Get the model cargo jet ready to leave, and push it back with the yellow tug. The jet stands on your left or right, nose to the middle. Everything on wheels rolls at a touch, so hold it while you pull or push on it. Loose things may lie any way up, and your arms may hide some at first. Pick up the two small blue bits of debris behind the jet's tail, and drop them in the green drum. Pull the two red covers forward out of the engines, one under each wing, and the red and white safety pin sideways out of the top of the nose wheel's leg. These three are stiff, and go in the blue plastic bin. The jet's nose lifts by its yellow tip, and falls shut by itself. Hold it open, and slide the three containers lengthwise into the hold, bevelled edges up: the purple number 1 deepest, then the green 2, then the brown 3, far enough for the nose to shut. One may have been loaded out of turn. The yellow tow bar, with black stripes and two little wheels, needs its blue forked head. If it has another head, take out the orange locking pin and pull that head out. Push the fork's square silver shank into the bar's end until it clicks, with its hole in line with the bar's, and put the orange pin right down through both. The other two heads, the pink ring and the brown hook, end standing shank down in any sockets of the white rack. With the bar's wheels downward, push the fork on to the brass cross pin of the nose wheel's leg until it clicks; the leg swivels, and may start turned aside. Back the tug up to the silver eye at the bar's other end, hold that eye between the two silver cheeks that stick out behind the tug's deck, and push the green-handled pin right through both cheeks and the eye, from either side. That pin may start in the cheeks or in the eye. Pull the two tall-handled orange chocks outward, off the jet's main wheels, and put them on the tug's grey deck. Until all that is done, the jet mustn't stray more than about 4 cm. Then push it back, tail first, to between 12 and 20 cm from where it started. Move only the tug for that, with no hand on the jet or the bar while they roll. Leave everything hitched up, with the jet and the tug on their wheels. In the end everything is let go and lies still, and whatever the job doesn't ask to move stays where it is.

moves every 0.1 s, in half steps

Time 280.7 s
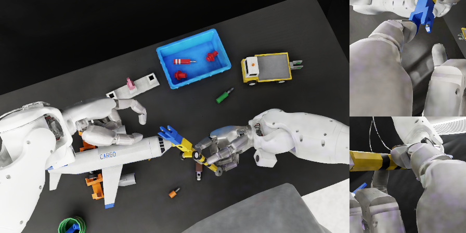C579 R518701266445448435570429498011e624665263 L480673280581549467511542590028e419635191

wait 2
L499512497501498503500e499504493
L497544488501492509500e498512480
L493582475502486516500e497520462
L489606460504482521500e498524445
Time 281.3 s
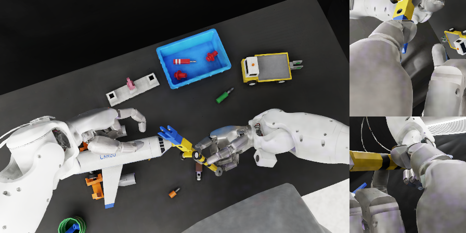C579 R518701266445448435570429498011e624665263 L480685276578557474500541591028e418638186

L487618444504478526500e497522431
L485616433504476530500e500514424
L487602425509476530500e501502422
L492580418510478528500e503490423
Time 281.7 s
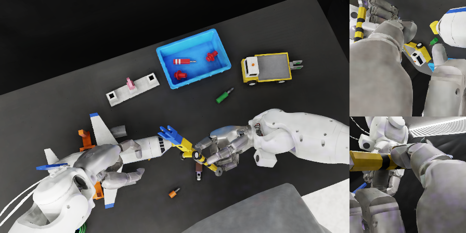C579 R518701266445448435570429498011e624665263 L477708262566574491476532592028e418640170

L497556420509482524500e505482433
L502536429511486520500e504474445
L504518441511488516500e503472458
L506504457509492510500e502476470
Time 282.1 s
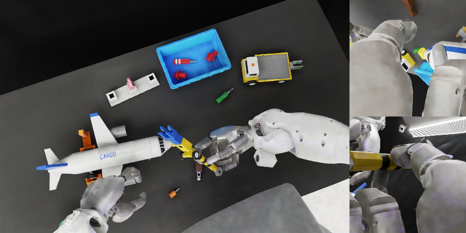C579 R518701266445448435570429498011e624665263 L478714248556583504463520591028e419636159

L505502474504496506500e502484486
L500502489e500494496
hold
hold
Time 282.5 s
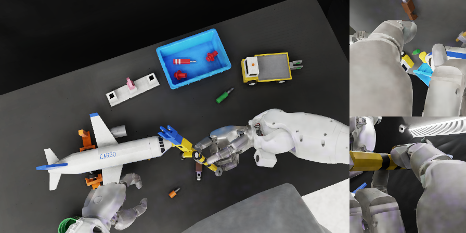C579 R518701266445448435570429498011e624665263 L479715245554584506462518591028e420635158

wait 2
L503512503502498501500e500512504
L516546509508496501500e506544511
L538580508515492500500e517582516
L563596496519488497500e530602511
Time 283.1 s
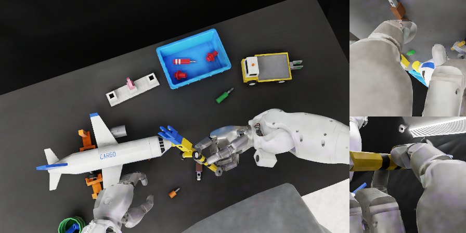C579 R518701266445448435570429498011e624665263 L483727247552584517457509590028e422645160

L579592484518488495500e544604499
L578572475515490491500e548588490
L554540480509492493500e535554489
L523514492e515520496
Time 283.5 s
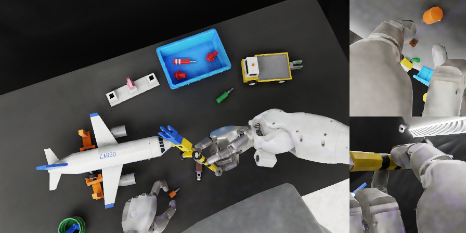C579 R518701266445448435570429498011e624665263 L496739243554579528451503587028e430661159

L505502498
hold
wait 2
L502506501
L503512503
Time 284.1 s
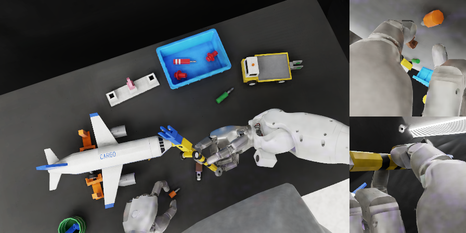C579 R518701266445448435570429498011e624665263 L496740243554579528451503587028e430662159

L503512503
L504510502
L504510502
L504508502
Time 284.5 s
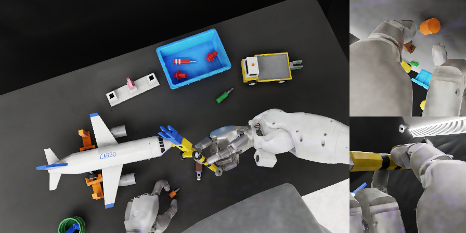C579 R518701266445448435570429498011e624665263 L497743244554579528451503587028e431664159

L504506502
L504506502e510510491
L504506502500500500496e511510490
L505508498
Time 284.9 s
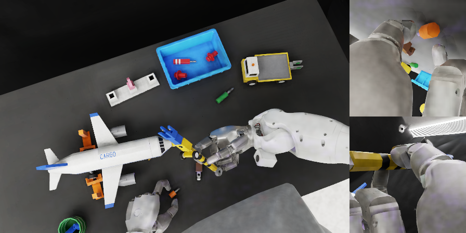C579 R518701266445448435570429498011e624665263 L498744244554579528451503587027e433665158

L502506501
L502506501
L504506502
L504506502
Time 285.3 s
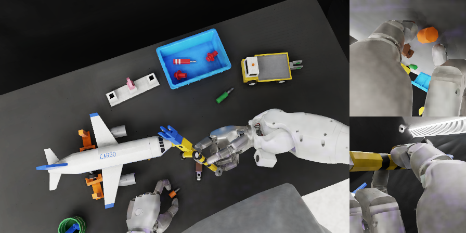C579 R518701266445448435570429498011e624665263 L498745244554580528451503587027e434666158

L502506501
L502506501
L504506502e511510490
L504506502e513510490
